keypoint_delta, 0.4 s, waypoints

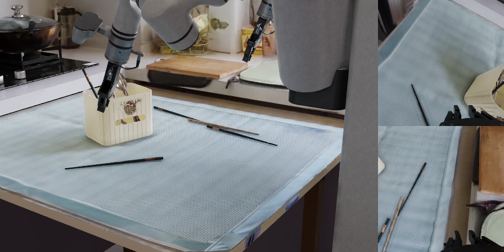R 183 339 1686, -35 93 13, 37 1 93, 19. L -214 372 1274, -32 90 29, 20 -24 95, 20. Camera 511, 0 32 95, 100 1 0

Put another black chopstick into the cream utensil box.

R500500500498500495501500504 L494555488513527432545511430
